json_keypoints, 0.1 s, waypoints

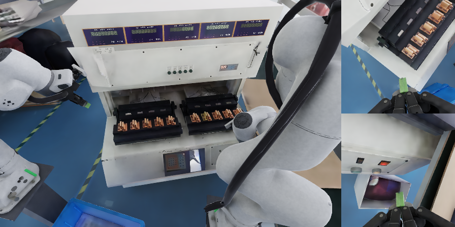R 385 -586 -2, 34 -36 -87, 53 -69 49, 0. L 273 208 264, 45 -19 -87, -40 -92 0, 0. Camera -229 -271 772, 71 13 -70, 18 -98 0
{"right": {"points": [344.6, -543.0, 102.2, 379.7, -579.5, -7.1, 390.4, -593.2, 2.8]}, "left": {"points": [219.4, 231.5, 369.3, 268.8, 199.1, 264.4, 276.8, 217.4, 264.3]}}

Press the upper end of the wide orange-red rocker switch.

{"right": {"points": [354.8, -540.6, 72.1, 389.6, -577.6, -37.1, 400.2, -591.4, -27.2]}, "left": {"points": [219.1, 188.7, 350.7, 266.4, 157.9, 244.4, 274.1, 176.3, 244.3]}}
